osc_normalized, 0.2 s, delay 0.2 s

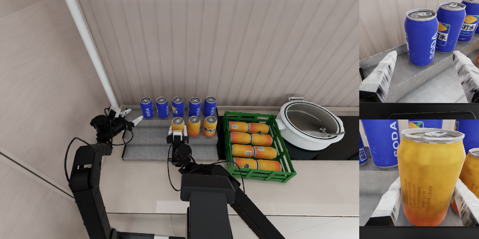R 486 90 182, 99 6 14, 6 -100 0, 66. L 505 310 251, 84 -54 -6, -54 -84 0, 80. Camera -46 46 843, 66 4 -75, 6 -100 -1

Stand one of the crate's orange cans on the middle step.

[0.062, 0.000, -0.063, -0.014, 0.014, 0.021, 0.50, 0.000, 0.000, 0.000, 0.000, 0.000, 0.000, -0.58]
